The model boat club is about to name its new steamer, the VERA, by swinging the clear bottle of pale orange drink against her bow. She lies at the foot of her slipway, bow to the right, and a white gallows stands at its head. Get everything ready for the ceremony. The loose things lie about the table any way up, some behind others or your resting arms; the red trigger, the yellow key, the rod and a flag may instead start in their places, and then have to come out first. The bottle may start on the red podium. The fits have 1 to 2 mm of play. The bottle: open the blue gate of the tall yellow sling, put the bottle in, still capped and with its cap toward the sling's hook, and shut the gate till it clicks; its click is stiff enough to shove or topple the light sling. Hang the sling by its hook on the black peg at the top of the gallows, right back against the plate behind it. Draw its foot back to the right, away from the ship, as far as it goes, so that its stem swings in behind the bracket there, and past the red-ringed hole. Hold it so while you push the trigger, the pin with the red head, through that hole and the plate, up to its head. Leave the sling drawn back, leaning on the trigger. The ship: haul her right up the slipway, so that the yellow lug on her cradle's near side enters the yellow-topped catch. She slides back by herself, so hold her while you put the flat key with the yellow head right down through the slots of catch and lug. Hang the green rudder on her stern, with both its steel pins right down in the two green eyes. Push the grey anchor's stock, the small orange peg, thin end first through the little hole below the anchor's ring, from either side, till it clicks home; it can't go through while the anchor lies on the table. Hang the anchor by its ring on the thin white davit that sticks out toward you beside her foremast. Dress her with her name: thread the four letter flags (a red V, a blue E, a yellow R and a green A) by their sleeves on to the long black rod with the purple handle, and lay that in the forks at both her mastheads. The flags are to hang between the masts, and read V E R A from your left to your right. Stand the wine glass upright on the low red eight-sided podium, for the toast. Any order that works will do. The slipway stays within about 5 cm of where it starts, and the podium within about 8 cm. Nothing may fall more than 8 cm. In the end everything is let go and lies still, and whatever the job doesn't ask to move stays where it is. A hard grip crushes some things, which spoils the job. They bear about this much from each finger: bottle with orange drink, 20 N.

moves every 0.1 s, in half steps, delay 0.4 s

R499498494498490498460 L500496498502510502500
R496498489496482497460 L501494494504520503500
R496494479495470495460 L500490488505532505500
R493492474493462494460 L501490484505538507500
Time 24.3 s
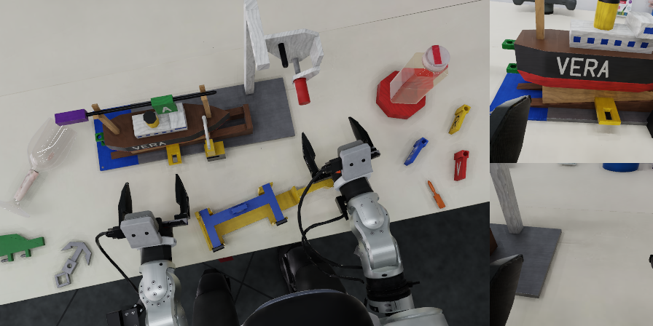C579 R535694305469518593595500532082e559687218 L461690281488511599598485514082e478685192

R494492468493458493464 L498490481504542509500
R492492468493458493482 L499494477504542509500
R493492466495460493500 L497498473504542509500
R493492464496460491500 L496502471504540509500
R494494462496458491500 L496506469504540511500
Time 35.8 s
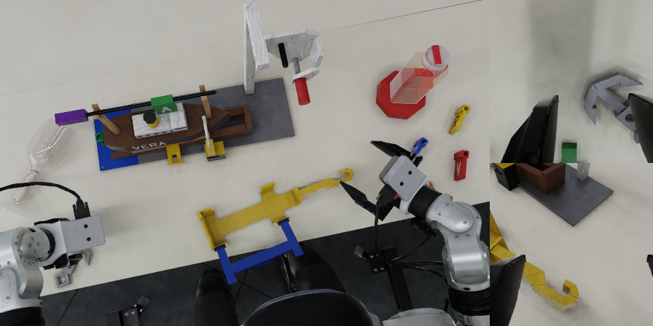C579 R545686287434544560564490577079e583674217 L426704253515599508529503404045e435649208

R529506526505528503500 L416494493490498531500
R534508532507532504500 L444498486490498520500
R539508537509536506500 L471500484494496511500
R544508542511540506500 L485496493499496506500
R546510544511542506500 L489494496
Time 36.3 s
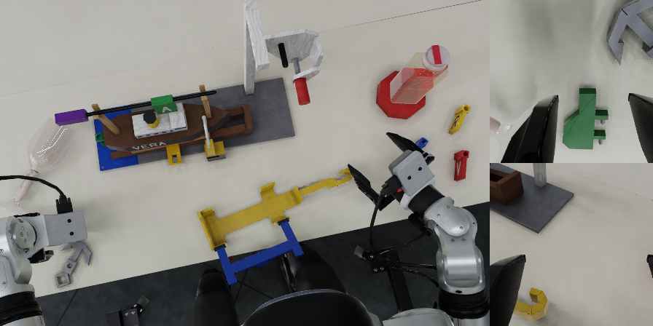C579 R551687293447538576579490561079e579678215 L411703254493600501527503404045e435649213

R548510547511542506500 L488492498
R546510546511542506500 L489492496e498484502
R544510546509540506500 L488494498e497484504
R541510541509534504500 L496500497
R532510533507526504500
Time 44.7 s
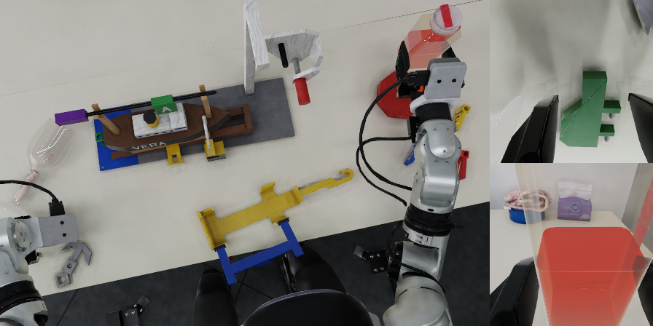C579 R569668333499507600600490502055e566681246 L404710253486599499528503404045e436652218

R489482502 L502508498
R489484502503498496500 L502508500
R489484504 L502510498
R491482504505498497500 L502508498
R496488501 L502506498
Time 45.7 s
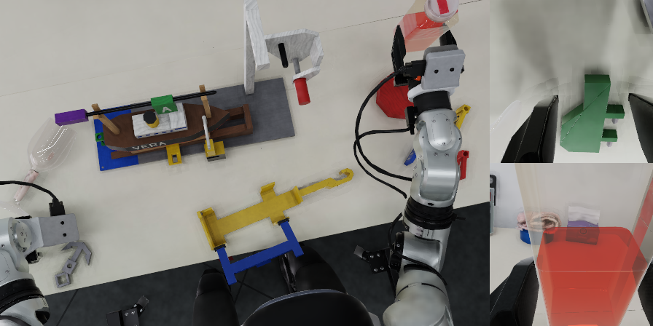C579 R564659334494499600599487506055e566678249 L404712253486599499528503404045e436653218

hold
R483472503507496497500 L502502500
R469446504513492495500 L502504500
R458428506518490491500 L500506500
R471450504514494493500
R467454501514496493500
R463446501516496493500
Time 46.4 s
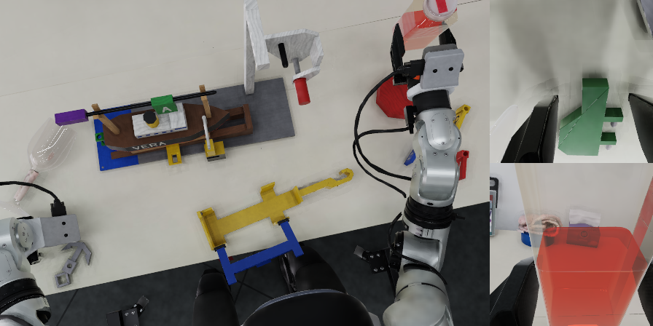C579 R562656335492497600599486507055e566678250 L404712252486599498528502404045e436653219

R453428499522494492500
R470450498515496495500
R468454496516496493500 L500498502500500500460
R463446492520496492500 L500498502500502498460
R451432490524494491500 L500500502500502498470
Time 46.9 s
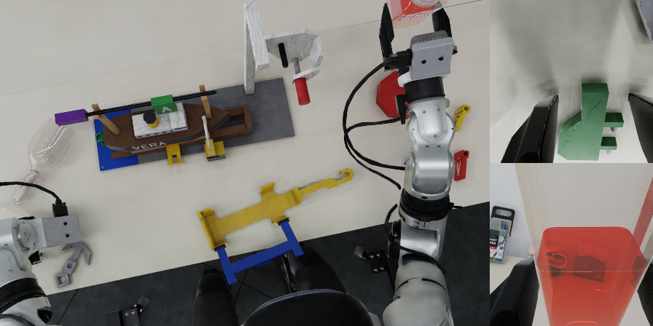C579 R554642335486484598597479510055e564675254 L404713252486599498528502404045e436654219

R467452493518496493500 L500500500500500500485
R465456491518498493500 L502502500500500500485
R460450488522498494500 L502500498500500500485
R448436483526496493500 L500500498
R464456486517496495500
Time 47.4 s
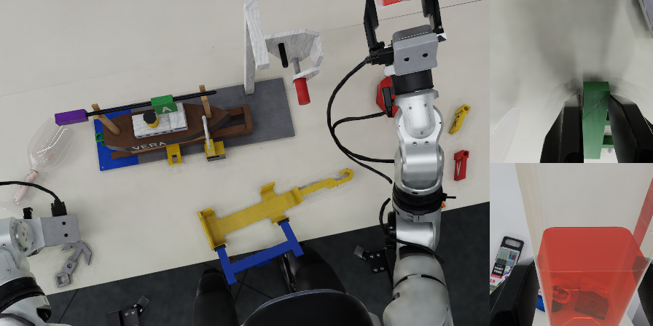C579 R545630334480471594595472511055e562672258 L404713253486599498527502404016e437653219

R462460484518498493500
R457456481522498492500
R444442474528496492500
R443444472528496492500
R442452474526496491500
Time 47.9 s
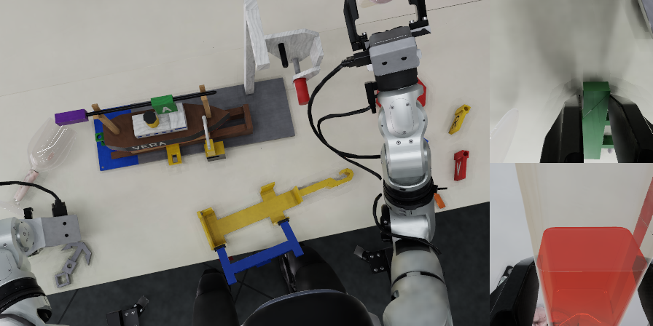C579 R536620331475458588593465510055e560670262 L404713253486599498527502404016e437653219

R446458475526498491500
R445460470527498489500
R445462468529498490500
R449466469526498491500
R450468467526498491500 L500488500
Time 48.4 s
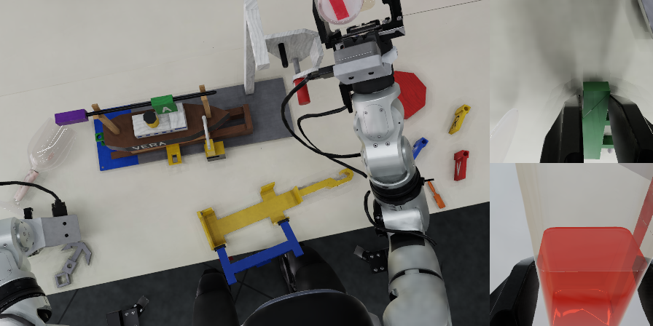C579 R524608324468443575590456505055e557667264 L404713253486599498527502404016e436653219

R446470464527500489500 L500476500
R454474468524500491500 L500472502
R452478466526500491500 L501470504
R449478461529498490500 L501468504
R456480466524498491500 L501470504
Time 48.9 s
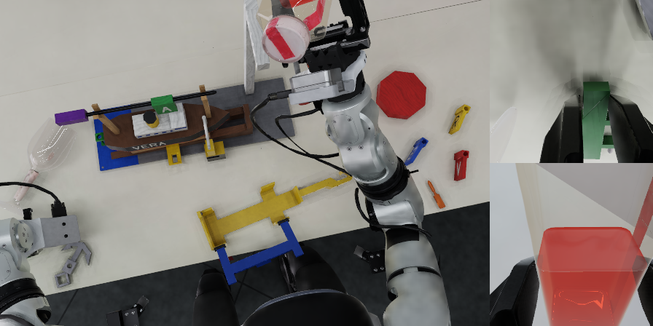C579 R511599315460430559585448497055e553663267 L404712252486599498527501404016e436653219

R456484464524500491500 L501480506
R453486462527500489500 L499490504
R462488468522500490500 L499494504
R460492465524500491500 L499494504
R457494461529500490500 L497494504
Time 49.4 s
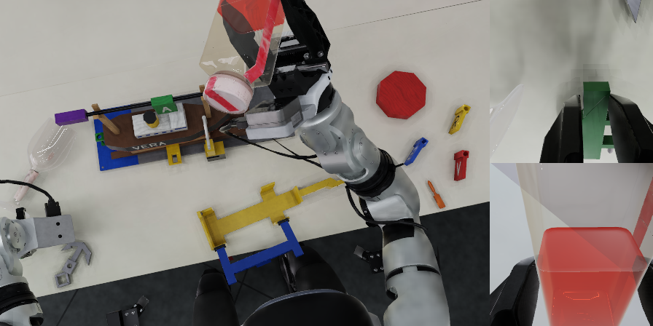C579 R499594305451423541580442488055e551660269 L404706252486599497527501404016e435650217

R466494468522500492500 L497496504
R466498466524500491500 L497496504
R463500462527500489500 L499498504
R471500472522500490500
R470504469522500490500
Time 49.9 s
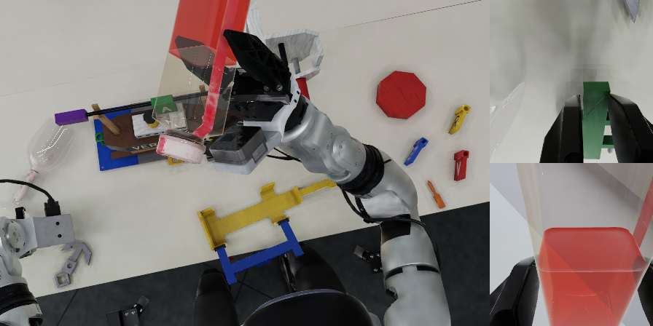C579 R488593294441422522574437477055e549657270 L404706252486599498527501404016e435650217

R466508466527500489500
R475502474520500492500
R475508472522500490500
R472512468527500489500
R464522456534500483500
